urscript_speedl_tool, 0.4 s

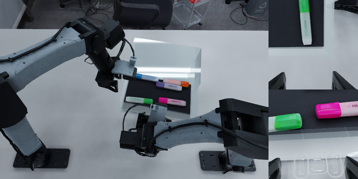R 85 681 240, 15 65 75, 97 3 -22, 79. L -62 562 331, 30 95 -10, -17 -5 -98, 57. Camera 712, 0 88 48, 100 -1 0

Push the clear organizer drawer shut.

speedl(in_tool([0.131, 0.003, 0.169, -0.01, 0.00, -0.02]), a=5) # right
rq_move(47) # right
speedl(in_tool([-0.088, -0.003, -0.053, -0.02, 0.00, 0.00]), a=5) # left
rq_move(104) # left
